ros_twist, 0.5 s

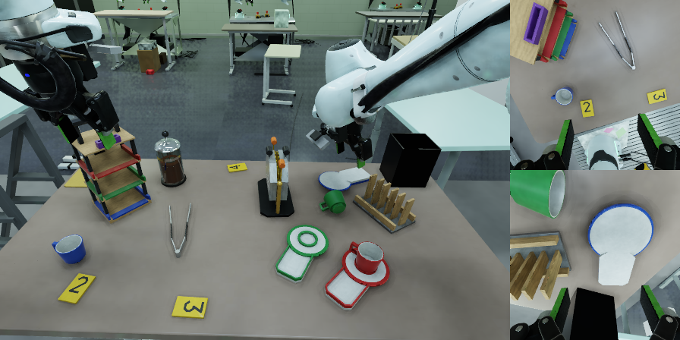R 641 -279 105, 13 -26 -96, 90 44 0, 85. L 365 302 308, 18 -5 -98, -25 -97 0, 76. Camera -94 1 563, 83 1 -57, 1 -100 1

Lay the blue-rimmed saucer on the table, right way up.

right_twist: {linear: {x: 0.063, y: -0.040, z: -0.060}, angular: {x: 0.06, y: 0.04, z: -0.12}}
right_gripper: {position: 0.085}
left_twist: {linear: {x: 0.000, y: 0.000, z: 0.000}, angular: {x: 0.00, y: 0.00, z: 0.00}}
left_gripper: {position: 0.076}
